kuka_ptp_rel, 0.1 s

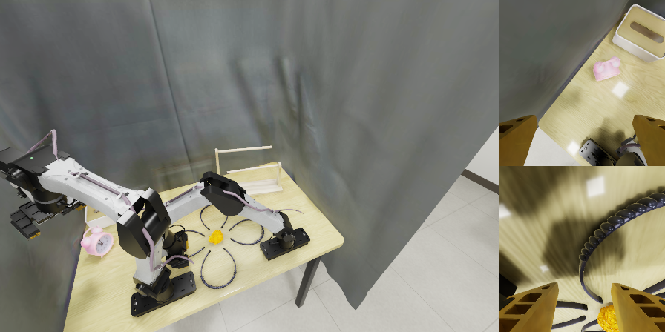R joints 78 134 106 -77 8 0, 103 143 26, 7 -27 -96, 98 -17 12, 50. L joints 50 72 93 -83 0 12, 169 428 309, 30 35 -89, 62 -78 -9, 94. Camera -389 90 787, 72 -31 -62, -40 -92 0

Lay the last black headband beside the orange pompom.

R: PTP_REL {A1 -0.72, A2 -2.61, A3 -1.02, A4 -0.23, A5 -0.31, A6 0.07}
R: GRIP(50.4)
L: GRIP(94.0)
